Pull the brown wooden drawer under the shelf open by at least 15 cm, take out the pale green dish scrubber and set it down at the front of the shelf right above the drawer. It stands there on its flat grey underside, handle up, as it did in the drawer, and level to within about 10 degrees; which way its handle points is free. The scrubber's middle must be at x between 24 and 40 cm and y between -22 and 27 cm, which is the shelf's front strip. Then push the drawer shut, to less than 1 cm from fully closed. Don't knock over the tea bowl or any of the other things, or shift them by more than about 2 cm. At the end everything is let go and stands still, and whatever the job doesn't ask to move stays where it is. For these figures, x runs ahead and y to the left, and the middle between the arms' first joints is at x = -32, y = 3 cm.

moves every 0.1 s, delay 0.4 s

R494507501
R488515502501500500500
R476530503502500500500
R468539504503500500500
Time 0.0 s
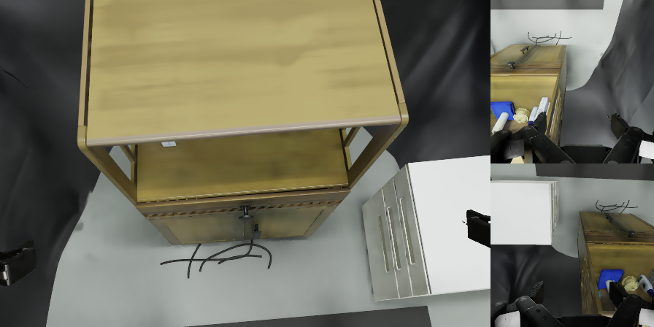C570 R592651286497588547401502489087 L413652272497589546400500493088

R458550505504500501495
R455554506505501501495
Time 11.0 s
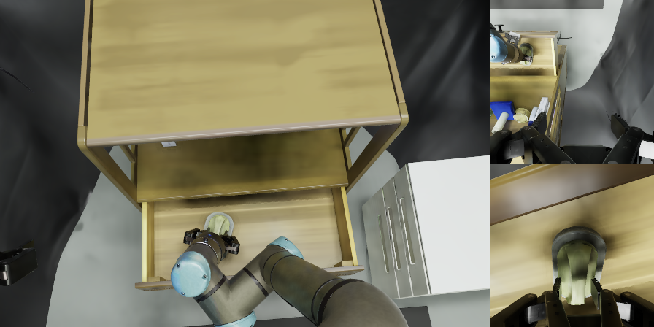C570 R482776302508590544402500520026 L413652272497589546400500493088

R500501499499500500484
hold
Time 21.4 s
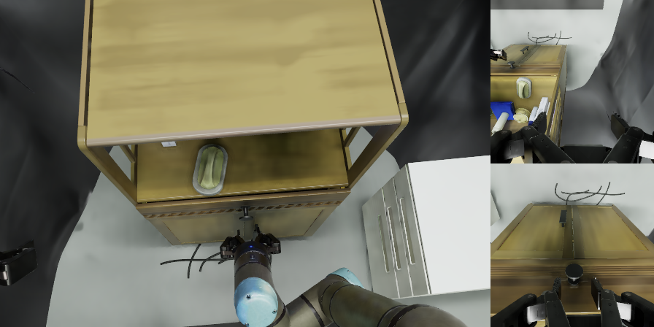C570 R502758298496582556400501491044 L413652272497589546400500493088

hold
hold
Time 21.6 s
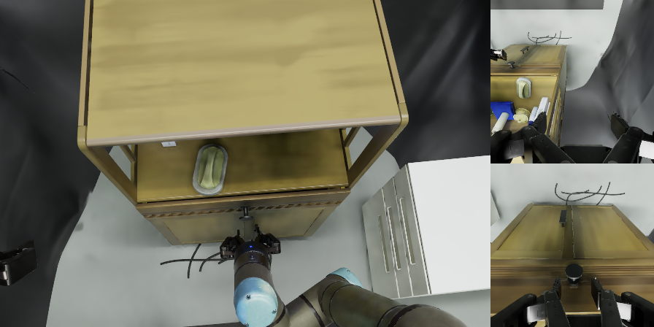C570 R502758298496582556400501491044 L413652272497589546400500493088

hold
hold
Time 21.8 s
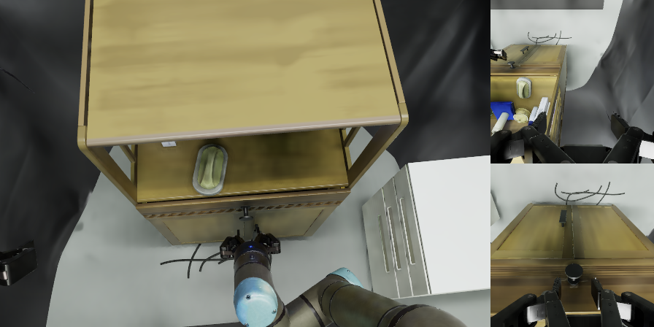C570 R502758298496582557400501491044 L413652272497589546400500493088

done
